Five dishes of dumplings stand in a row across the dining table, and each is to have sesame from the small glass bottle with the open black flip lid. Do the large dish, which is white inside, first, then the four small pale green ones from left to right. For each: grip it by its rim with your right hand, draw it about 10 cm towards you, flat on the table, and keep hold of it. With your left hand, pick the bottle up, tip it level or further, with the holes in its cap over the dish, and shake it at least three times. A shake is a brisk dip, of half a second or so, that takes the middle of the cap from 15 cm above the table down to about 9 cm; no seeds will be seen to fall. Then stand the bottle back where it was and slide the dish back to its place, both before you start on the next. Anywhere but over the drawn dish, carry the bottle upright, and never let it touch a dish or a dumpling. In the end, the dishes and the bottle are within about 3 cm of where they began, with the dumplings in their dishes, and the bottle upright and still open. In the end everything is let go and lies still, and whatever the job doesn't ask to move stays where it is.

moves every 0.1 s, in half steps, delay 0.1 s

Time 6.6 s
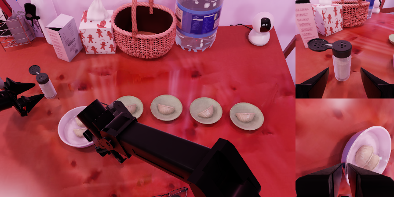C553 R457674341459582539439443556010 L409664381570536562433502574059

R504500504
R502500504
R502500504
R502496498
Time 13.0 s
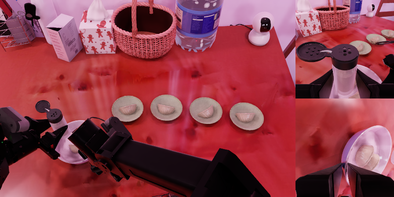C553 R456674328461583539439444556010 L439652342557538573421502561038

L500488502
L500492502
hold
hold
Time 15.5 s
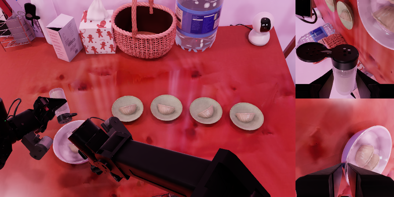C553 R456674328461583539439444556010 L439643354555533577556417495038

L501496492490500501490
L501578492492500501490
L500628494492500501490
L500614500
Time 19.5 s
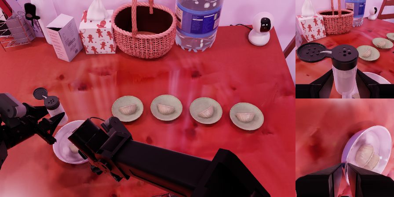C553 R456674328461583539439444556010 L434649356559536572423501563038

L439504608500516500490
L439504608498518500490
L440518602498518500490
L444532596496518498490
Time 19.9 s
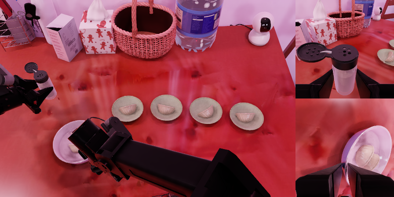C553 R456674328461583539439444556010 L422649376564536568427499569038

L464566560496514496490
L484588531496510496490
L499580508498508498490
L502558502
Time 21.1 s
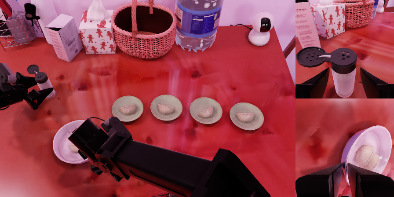C553 R456674328461583539439445556010 L414666389569536563432500574057

R500498534 L478498469
R501498550 L466486464
R502498562 L470486468
R504498566 L478492473
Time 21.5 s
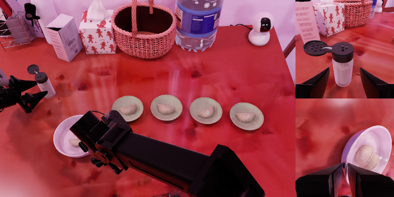C553 R456673335460583539439444557010 L410664384569536563432501573057

R502498566 L491498483
R500500564 L501500490
R500500558 L504502494
R499500550 L504502494
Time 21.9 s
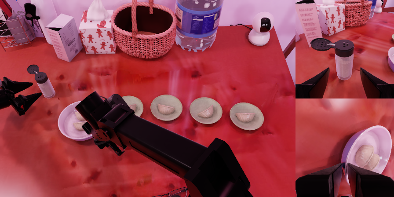C553 R456673348461583540440444557010 L407664382569536563432501573057

R500500534 L504502494
R499500520 L504502494
R496500506 L502502496
R496502498
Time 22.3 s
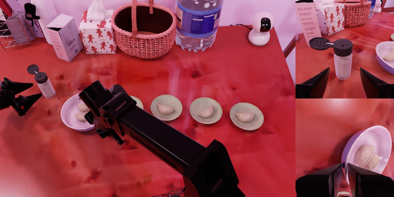C553 R457673355461583540439445557010 L407664382569536562432502574057

R496500496
R496500498
R496500498
R496500498
hold
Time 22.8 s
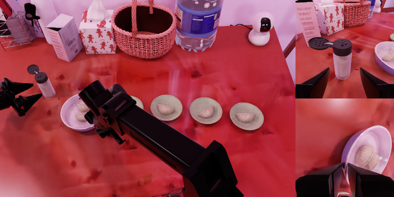C553 R457673355461583539439445557010 L408664381569536562433502574057

hold
hold
R498500498500500500514
R500500498500500500512
R502502498500500500509
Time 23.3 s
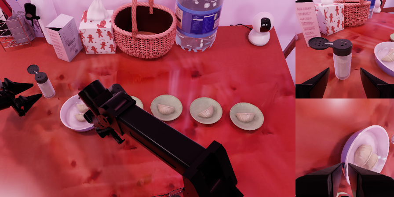C553 R455672355459582540440443556016 L408664381569536562433502574057

R509516491496500494500
R515512487494500494500
R519502485494500494500
R523480481496500494500
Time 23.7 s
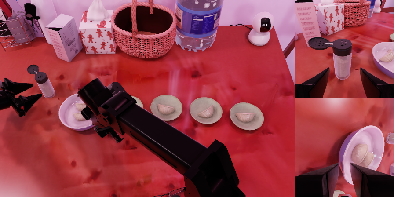C553 R455670355458581541440442555021 L408664381569536562433502574057

R527462478
R561470478498508498500
R593486482500514498500
R620506502502522502500
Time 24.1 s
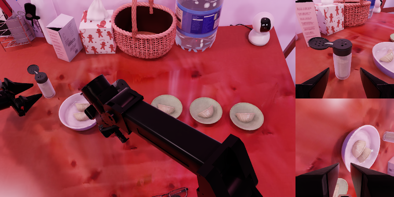C553 R462663350459582541441442556021 L408664381569536562433502574057

R632516520504528504500
R614528525502524504500
R594530524502520502500
R559524514500512500500
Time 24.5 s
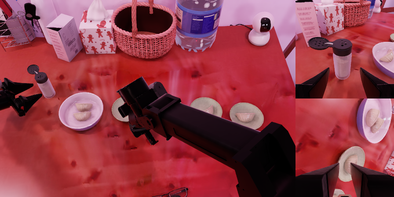C553 R484665354463579548451439562021 L408664381569536562433502574057

R541520507500508500500
R520514501
R514512495
R510510493
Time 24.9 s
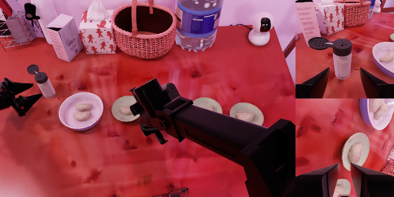C553 R489667356464578551455437563021 L408664381569536562433502574057

R509512491496502496500
R509512491496502496500
R509512491496502496500
R508510494
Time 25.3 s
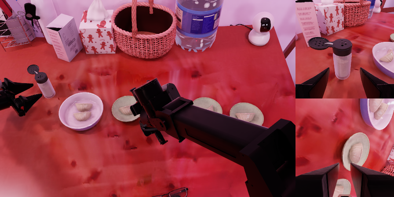C553 R489667356464578551455437563021 L408664381569536562433502574057

R506506498
R504504498
hold
hold
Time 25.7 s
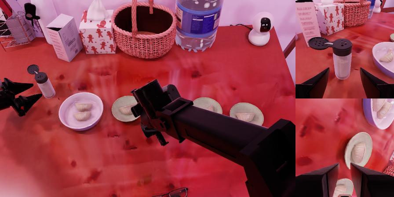C553 R490668355465579551454439564021 L408664381569536562433502574057

hold
hold
R496506506
R493512512
R489526519
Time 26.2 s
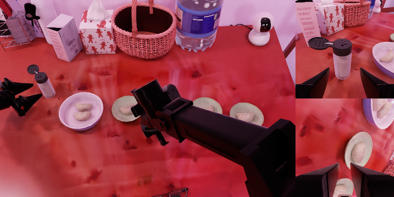C553 R490668356465579551454438564021 L408664381569536562433502574057

R487536521
R489532519
R491522517
R495512512500500502479
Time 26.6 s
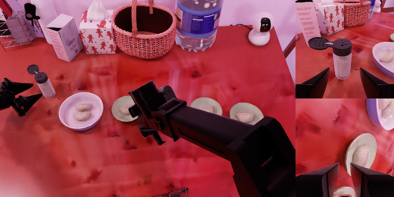C553 R488674359465579550454439565021 L408664381569536562433502574057

R497508508500500502479
R498506504500500500491
R500508502498498500495
R499506492 L505504510
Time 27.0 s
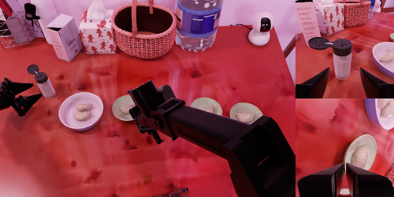C553 R487674360465579551455438564005 L408664381569536562433502574057

R499506482 L509508519
R499506456 L520514531
R496506434 L528522536
R495506420 L526522532
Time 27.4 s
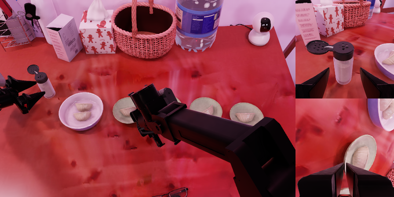C553 R488674356465579551455438564005 L410665385570536562434501575057

R493506414 L520518527
R493506416 L507512516500496502460
R495504424 L499508510500496502460
R497504446 L496506504500496500460
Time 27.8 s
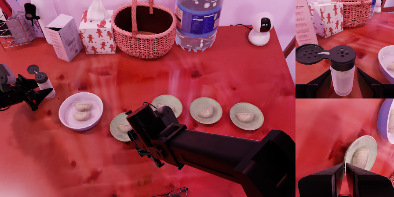C553 R487674341465579551454438564005 L414667388570536562434501575041

R498504464 L496506504498496500462
R499502482 L496506504498498500463
R499502490 L496506502498498502463
R500502494 L498492502
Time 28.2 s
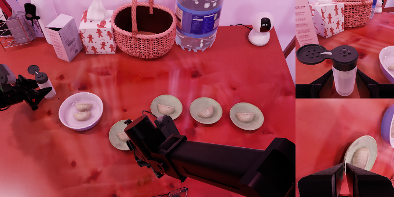C553 R486674335465579551454438564005 L414667389570536562433501574038

R500504494 L498478500
R500502494 L504438496
R500502494 L512400493
R500504494 L554398468506496500490
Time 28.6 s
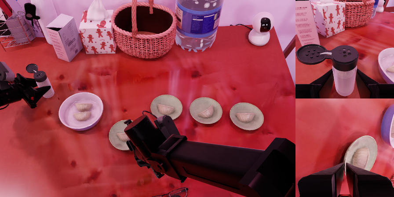C553 R486674335465579551454438564005 L414662388568538562432503573038

R500504496 L596426442504494498490
R498502496 L628462426502494498490
R498502496 L630476426506490500490
R498502496 L624482426508488499490
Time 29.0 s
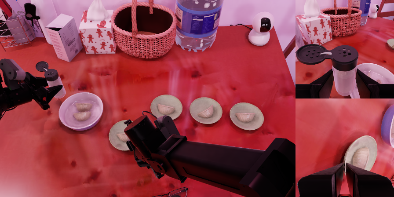C553 R486674335465579551454438564005 L432652375566539564429503571038

L624480428508486499490
L624478430508486499490
L624476430510486499490
L608478437510486497490
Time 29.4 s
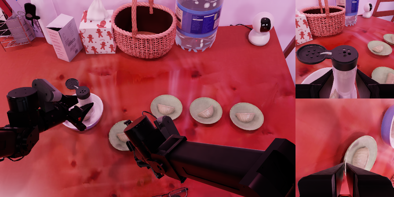C553 R486674335465579551454438564005 L458653359562540568425502566038

L593478448510486497490
L562476468508488497490
L537476484508490497490
L514478497508494495490
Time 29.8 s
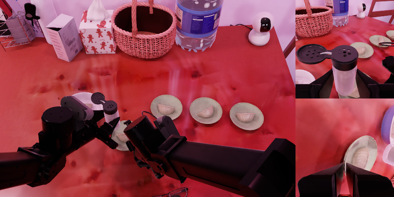C553 R486674335465579551454438564005 L475652348558540571422501562038

L502480506508496495490
L501478508508498495490
L502478506508500497490
L502480506508500497490
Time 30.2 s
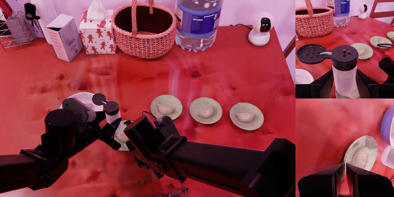C553 R486674335465579551454438564005 L475652348556539573421501561038

L500480506508500497490
L500482506506500498490
L502488504
L502494502
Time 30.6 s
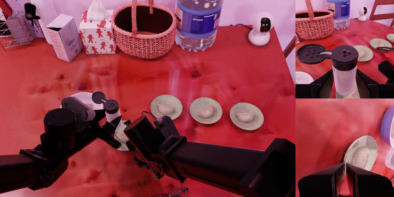C553 R486674335465579550454438564005 L475651348557537573421501561038

hold
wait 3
L499498508511506515490
L497496516522514533490
L489496521538526560490
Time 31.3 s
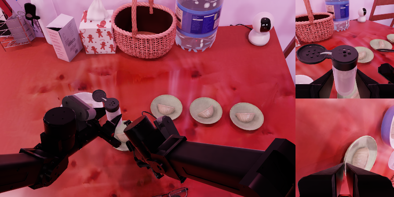C553 R486674335465579550454438564005 L476648350557535574423490563038

L481500521547536579490
L481496519554542589490
L485488519556546593490
L493482516556548593490
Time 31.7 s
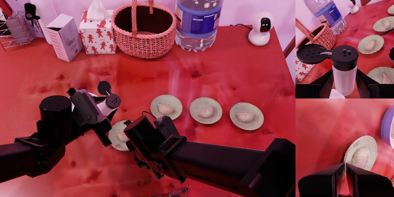C553 R486674335465579550454438564005 L473646354555539574450444566038

L497478516554548593490
L505478512554548591490
L509476509552550591490
L512476507552550589490
